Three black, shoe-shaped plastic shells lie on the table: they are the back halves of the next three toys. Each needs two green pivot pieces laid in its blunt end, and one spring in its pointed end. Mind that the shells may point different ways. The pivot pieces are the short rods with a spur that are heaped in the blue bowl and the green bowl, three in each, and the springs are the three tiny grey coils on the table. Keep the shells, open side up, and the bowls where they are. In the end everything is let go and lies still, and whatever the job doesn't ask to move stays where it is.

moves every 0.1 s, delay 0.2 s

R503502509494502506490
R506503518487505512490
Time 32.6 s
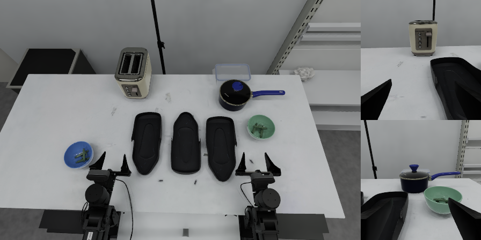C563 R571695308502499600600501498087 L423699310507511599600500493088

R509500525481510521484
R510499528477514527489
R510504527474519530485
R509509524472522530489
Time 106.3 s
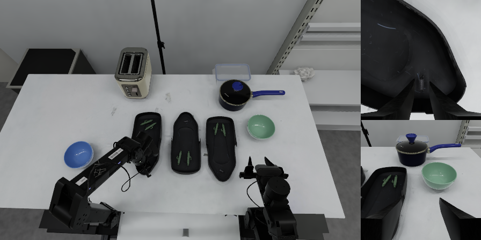C563 R572692303503542591600500497059 L450726303499600499553499415021

L497478500502498499500
L489470500510490494500
L481470500517482490500
L478473501523477487508
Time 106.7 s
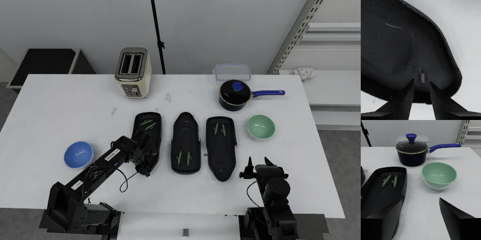C563 R572692303503542591600500497059 L449721303501600503555502416022

L479476503526476485508
L479477505528475483518
L479476506529475483514
L479476506529476482521
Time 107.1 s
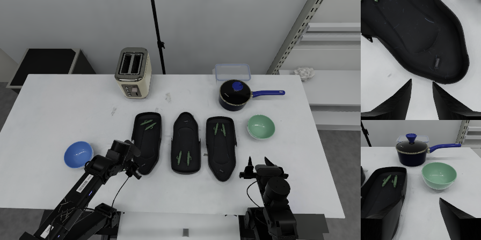C563 R572692303503542591600500497059 L440710303512593534577513437033

L478475506530477482515
L477473506530478482511
L476471505530478483500
L477472505525481486500
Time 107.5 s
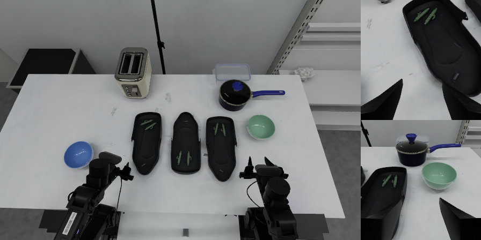C563 R572692303503542591600500497059 L430703303513570570594512470057

L478474504521484489500
L487482503513491494500
L497489502506497497500
L501494501503500498500
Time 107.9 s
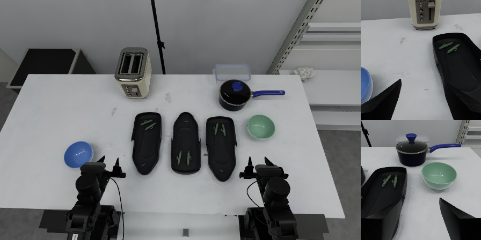C563 R572692303503542591600500497059 L421695304503546589600503495060

L501494501
L501494501
L501495501
L501496501
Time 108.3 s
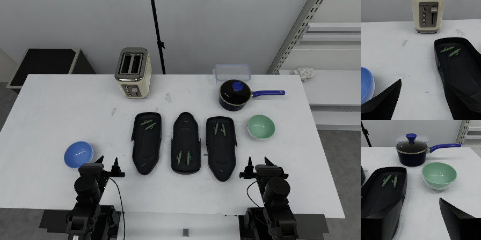C563 R572692303503542591600500497059 L421694304502545589600501497060

L501497501
hold
hold
hold
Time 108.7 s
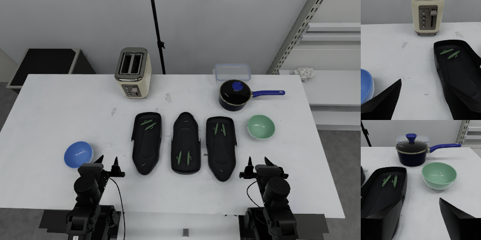C563 R572692303503542591600500497059 L421693305503543590600500497060

hold
hold
hold
hold
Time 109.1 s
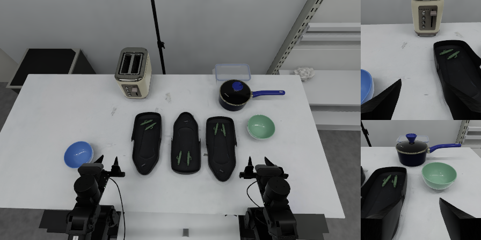C563 R572692303503542591600500497059 L421693305503543590600500497060

hold
hold
hold
hold
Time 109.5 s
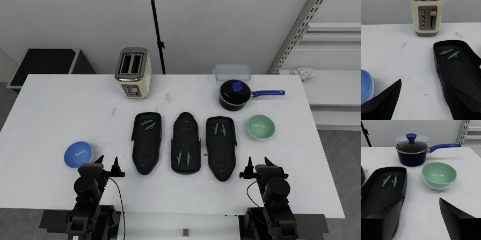C563 R572692303503542591600500497059 L421693305503543590600500497060

hold
hold
hold
